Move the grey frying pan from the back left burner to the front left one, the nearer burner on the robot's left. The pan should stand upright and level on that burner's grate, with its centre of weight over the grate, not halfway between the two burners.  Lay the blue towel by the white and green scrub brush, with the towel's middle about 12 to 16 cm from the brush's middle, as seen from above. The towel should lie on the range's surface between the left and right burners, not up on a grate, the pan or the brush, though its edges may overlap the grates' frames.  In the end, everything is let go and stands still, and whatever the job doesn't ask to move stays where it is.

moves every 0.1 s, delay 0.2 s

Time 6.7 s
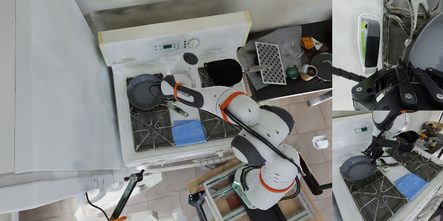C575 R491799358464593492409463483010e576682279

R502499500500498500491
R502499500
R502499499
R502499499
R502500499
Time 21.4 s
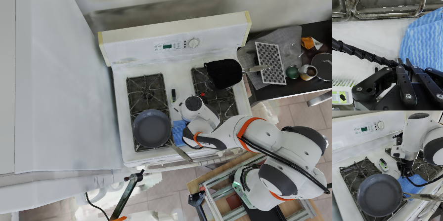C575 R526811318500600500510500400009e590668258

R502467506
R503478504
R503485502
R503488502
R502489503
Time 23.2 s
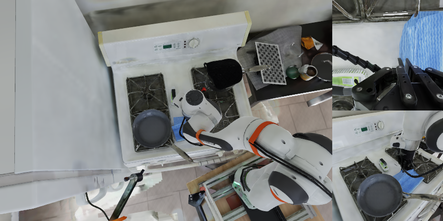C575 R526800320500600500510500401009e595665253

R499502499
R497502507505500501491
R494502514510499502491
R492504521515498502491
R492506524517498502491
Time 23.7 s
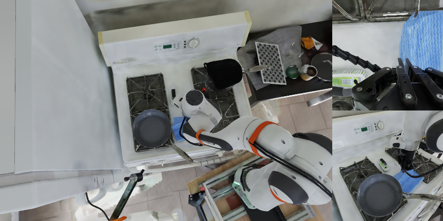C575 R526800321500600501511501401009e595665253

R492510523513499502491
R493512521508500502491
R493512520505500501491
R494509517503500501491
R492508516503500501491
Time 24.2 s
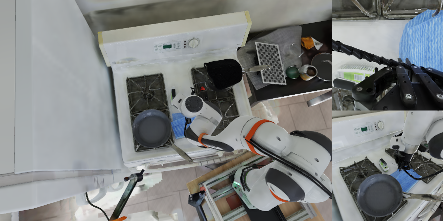C575 R524802327498599514513514402009e593666255

R492507515503500501491
R492507514503500501491
R492507514503500501491
R492507515503500501491
R492506514503500501491
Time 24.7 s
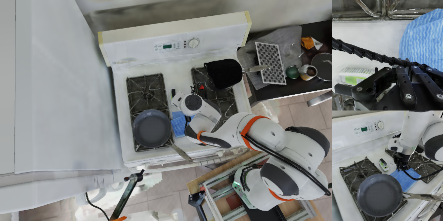C575 R524805330498599514513515402009e591667259

R493504513503500501491
R493503510503500501491
R494501509503499501491
R494500508503499501491
R494499507503499501491
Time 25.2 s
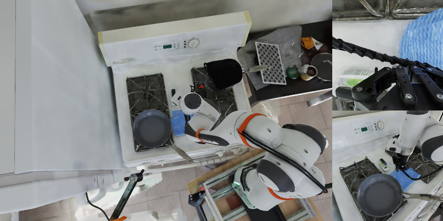C575 R524807332498599515513515402009e589668261

R494499507503499501491
R495500506
R496501504
R498501502
hold
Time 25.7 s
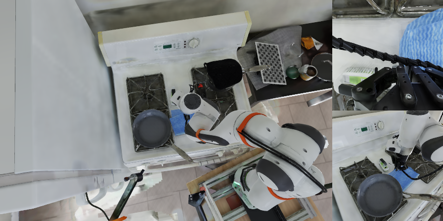C575 R522807333498599517514517402009e589669261

hold
hold
hold
hold
R500499499500500500514
R500499499500500500511
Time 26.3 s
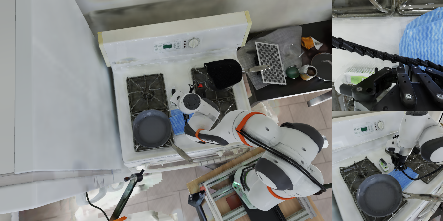C575 R522808334497598517513517402009e588669262

R500499499500500500511
hold
hold
hold
hold
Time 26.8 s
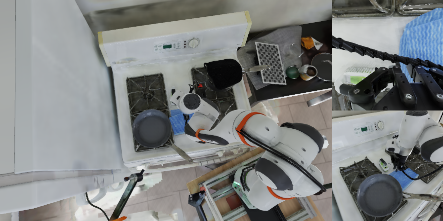C575 R522808334497598517513517402020e588669261

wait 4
R501481496
R502463493
R505443487498500499515
R509430480495500499515
R514424473490500499540
R518425469486499499533
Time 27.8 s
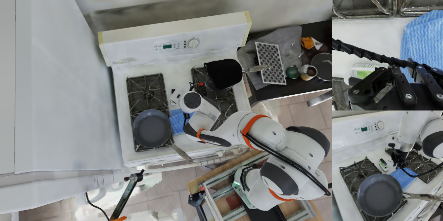C575 R522799334498598518512518402027e592667257

R518431468485498499540
R517438469485497499540
R511460477488497500533
R505479484491497500525
R500494489494498501517
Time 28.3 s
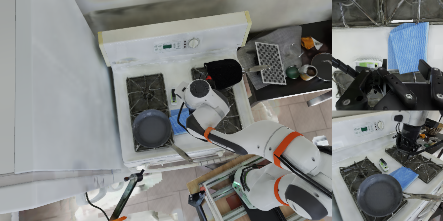C575 R528773327500600506511506401068e605663244

R498502491494498501508
R497503492495498501500
R497503492495498501500
R497502494496498501500
R497501497497499500500
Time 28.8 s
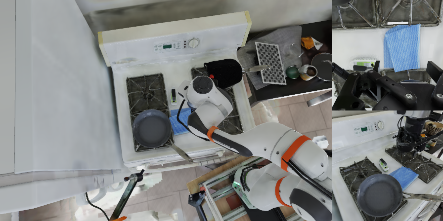C575 R530769324500600503512503401089e608663241

R498500499
R498500501
R499500501
R499500501
hold
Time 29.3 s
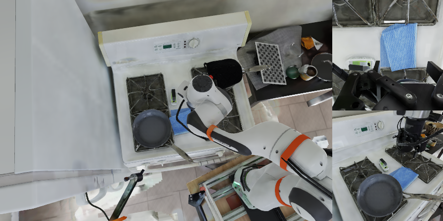C575 R529770323500600499513499401089e607663242

hold
hold
hold
hold
hold
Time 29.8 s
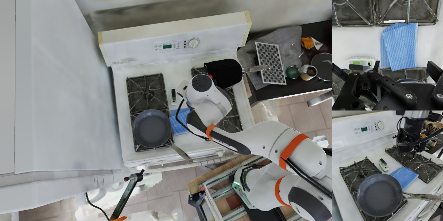C575 R529770323500600499513499401089e607663242

hold
hold
hold
hold
hold
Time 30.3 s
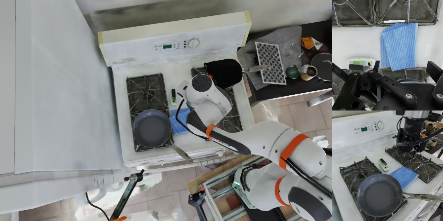C575 R529770323500600499513499401089e607663242

hold
hold
hold
hold
hold
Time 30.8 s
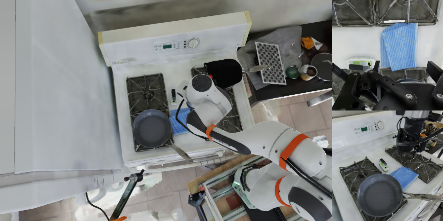C575 R529770323500600499513499401089e607663242

done
